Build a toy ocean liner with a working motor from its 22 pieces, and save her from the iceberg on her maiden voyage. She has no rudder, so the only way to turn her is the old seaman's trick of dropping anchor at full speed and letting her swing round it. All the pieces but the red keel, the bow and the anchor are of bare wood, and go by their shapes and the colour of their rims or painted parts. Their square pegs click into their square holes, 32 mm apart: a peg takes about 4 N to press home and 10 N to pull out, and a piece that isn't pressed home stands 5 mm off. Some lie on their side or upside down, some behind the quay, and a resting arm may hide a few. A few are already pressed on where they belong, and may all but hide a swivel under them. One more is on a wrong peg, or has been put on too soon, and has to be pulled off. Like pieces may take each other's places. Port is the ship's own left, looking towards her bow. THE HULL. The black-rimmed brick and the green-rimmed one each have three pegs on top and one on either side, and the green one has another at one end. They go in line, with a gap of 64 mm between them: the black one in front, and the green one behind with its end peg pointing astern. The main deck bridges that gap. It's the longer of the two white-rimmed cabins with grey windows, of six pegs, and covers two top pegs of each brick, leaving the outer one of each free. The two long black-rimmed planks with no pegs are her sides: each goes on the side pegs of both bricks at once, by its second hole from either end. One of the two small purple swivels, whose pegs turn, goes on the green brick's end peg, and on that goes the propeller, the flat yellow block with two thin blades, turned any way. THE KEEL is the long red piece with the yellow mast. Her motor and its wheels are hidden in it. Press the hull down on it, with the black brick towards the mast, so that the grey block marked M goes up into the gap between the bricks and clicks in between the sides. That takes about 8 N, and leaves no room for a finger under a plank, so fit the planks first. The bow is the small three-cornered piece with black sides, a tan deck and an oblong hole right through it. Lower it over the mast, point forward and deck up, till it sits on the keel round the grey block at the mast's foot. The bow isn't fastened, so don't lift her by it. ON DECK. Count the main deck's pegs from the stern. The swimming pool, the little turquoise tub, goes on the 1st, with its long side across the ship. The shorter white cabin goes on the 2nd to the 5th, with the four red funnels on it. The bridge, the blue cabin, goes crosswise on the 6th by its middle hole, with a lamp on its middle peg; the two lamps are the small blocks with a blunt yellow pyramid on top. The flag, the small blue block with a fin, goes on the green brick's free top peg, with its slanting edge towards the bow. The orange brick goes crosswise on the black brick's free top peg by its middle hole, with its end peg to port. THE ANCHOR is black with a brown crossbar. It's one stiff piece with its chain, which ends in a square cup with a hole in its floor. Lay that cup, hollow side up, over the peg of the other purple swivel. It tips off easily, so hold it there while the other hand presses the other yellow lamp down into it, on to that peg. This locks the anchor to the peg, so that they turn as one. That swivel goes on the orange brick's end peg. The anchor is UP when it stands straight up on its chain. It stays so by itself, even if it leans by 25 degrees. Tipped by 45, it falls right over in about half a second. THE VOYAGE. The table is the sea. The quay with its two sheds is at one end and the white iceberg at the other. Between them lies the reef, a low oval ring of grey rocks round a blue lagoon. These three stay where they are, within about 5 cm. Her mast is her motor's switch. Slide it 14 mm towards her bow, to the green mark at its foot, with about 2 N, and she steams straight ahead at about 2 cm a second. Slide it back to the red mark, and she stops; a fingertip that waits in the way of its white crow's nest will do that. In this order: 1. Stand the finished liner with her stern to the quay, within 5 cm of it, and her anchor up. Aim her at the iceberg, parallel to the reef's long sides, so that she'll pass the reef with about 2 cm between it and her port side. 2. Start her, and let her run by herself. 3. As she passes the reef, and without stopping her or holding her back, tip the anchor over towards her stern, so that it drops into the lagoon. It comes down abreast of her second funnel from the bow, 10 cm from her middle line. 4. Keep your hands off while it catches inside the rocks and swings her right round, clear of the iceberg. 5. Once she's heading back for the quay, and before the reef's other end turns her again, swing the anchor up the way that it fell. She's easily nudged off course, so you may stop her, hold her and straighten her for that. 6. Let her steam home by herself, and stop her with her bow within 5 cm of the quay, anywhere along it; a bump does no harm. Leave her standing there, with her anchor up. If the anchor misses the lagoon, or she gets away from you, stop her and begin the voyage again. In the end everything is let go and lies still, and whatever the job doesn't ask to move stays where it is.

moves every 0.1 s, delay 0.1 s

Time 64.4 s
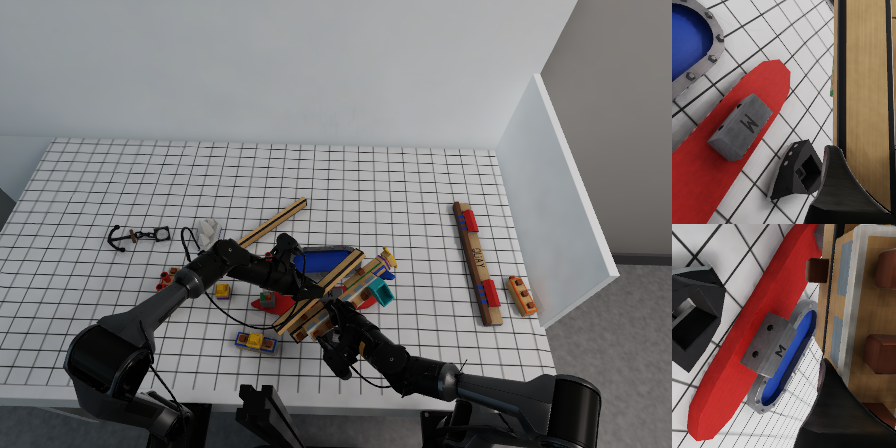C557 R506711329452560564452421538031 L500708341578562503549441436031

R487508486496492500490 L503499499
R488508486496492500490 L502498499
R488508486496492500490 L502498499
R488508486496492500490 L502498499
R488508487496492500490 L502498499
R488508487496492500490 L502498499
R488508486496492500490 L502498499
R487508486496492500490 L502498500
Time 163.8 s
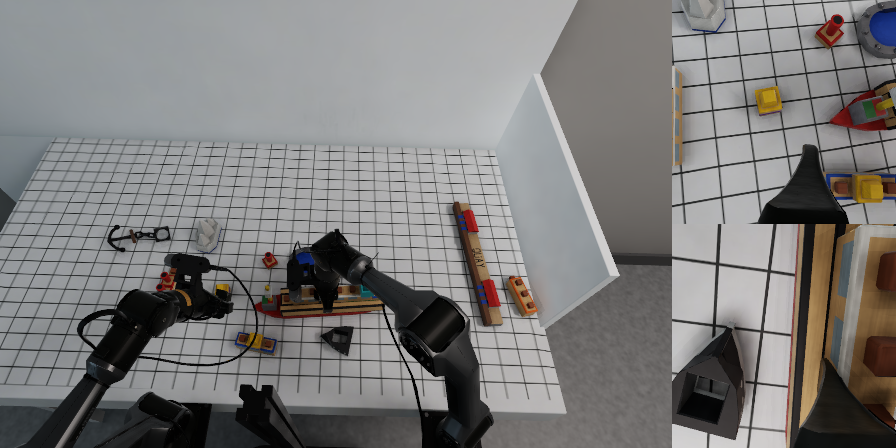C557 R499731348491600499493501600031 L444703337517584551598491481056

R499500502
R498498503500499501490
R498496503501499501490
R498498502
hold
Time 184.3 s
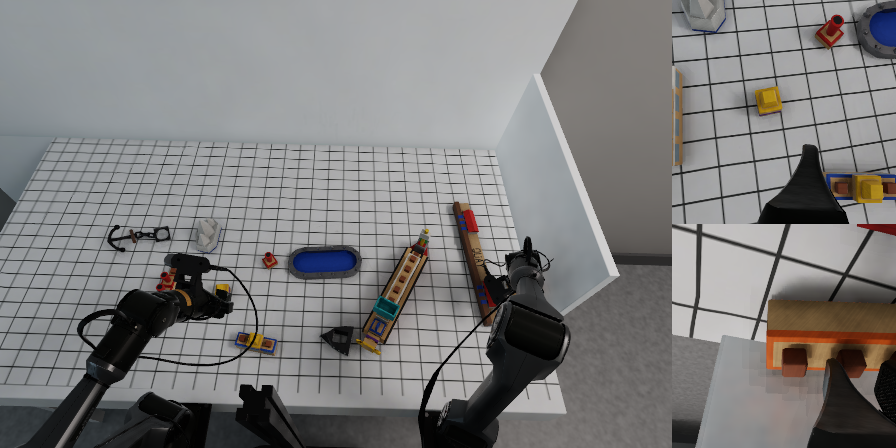C557 R629737352542590511478498598025 L444703337517584551598491481056

R501501500500501500476
R501500500500501500476
R500500500500501500488
R500500500500501500488
R500500500500501500488
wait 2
R501491500
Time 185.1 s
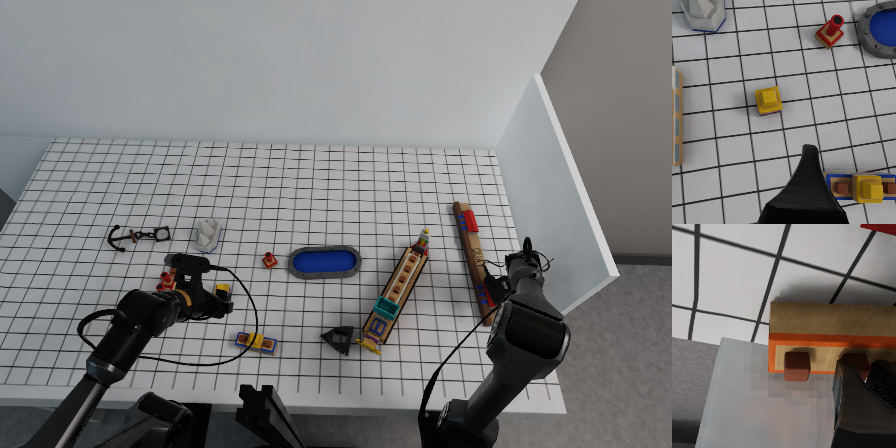C557 R629737352542590511479498598013 L444703337517584551598491481056

R500482500
R498473501
R495466500
R482465498501499500490
R470467496
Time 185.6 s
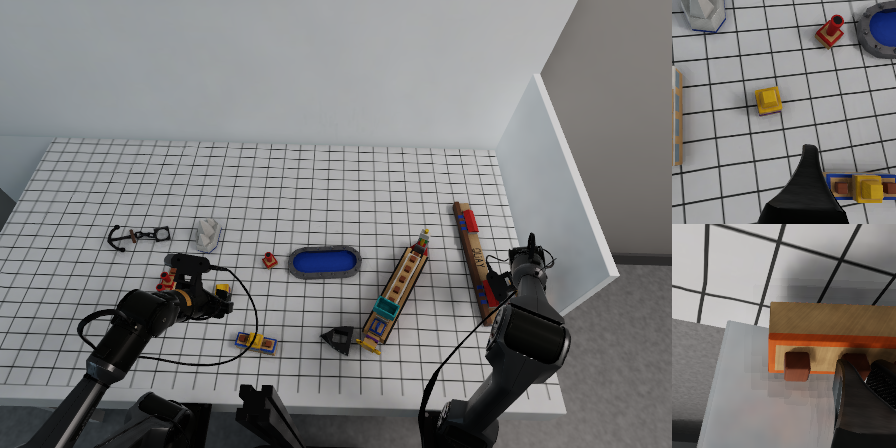C557 R628730352542590509480499598013 L444703337517584551598491481056

R467473495501497500490
R464480490
R461485486501498501490
R461488484
R461491482500499501490
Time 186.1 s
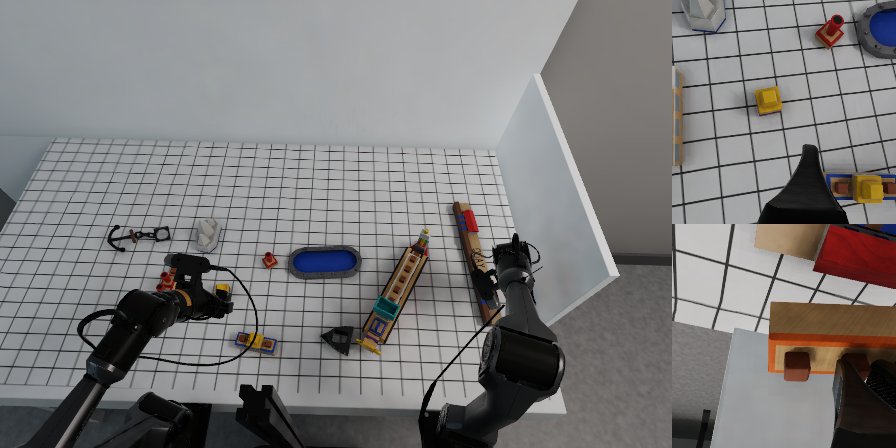C557 R613723349541590512475499597013 L444703337517584551598491481056

R461494479500499501490
R463496478500498501490
R466502475
R468506473501498500490
R471508473
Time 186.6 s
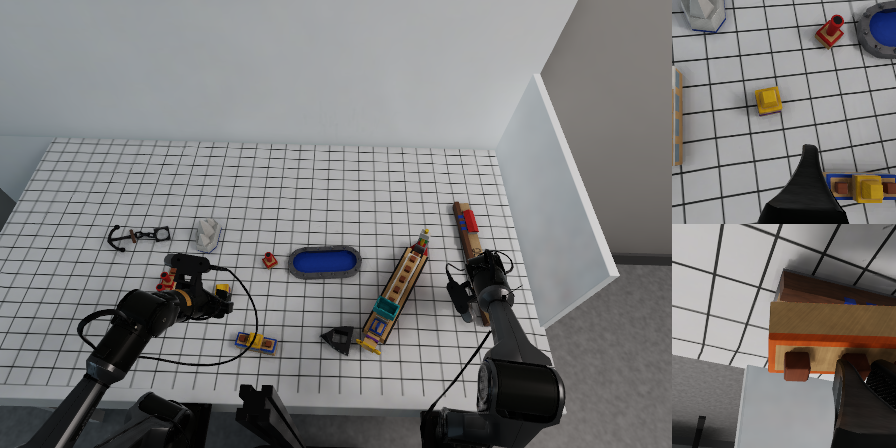C557 R598723341540591512473499596013 L444703337517584551598491481056

R474512473501498500490
R479514476502498500490
R484514479
R488513486502498500490
R491512492503498500490
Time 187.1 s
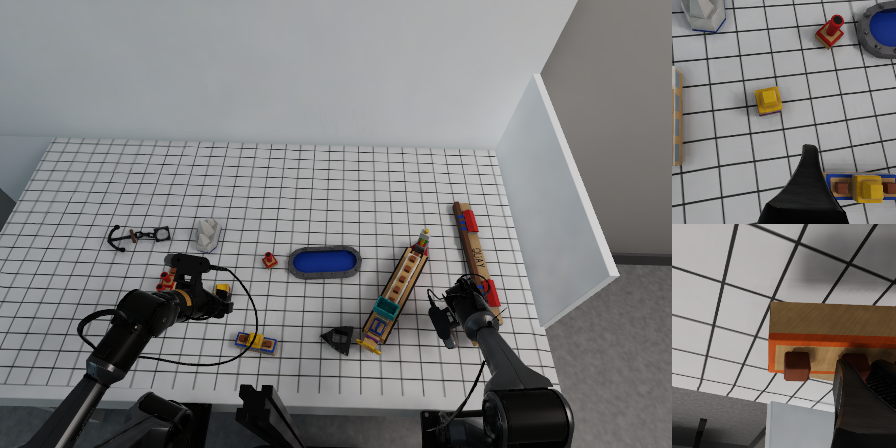C557 R589730330540591512471501596013 L444703337517584551598491481056

R493511495503498500490
R495510498
R497508501
R498507502
R498506502
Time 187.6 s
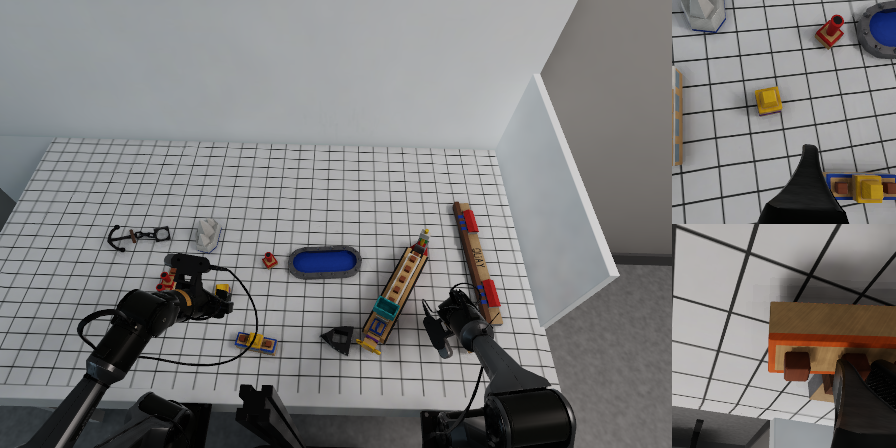C557 R588734329540591514470498595013 L444703337517584551598491481056

R498507501
R498508501
R499509501
R499506501
R499503501
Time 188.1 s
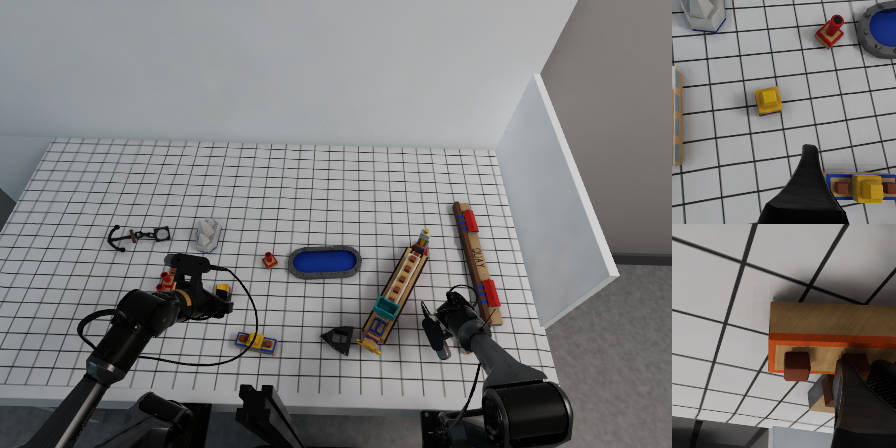C557 R588737329540590514470498595013 L444703337517584551598491481056

R498501501500499500514
R498501500500499500511
R498501500500499500509
hold
hold
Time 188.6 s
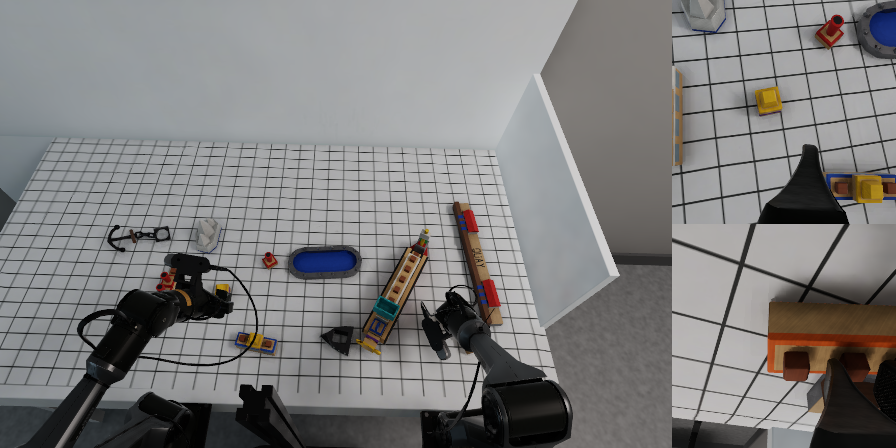C557 R588737329540590515470498595023 L444703337517584551598491481056

hold
hold
hold
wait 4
R499493500 L505503500497498497531
R498485499 L511506499495497494531
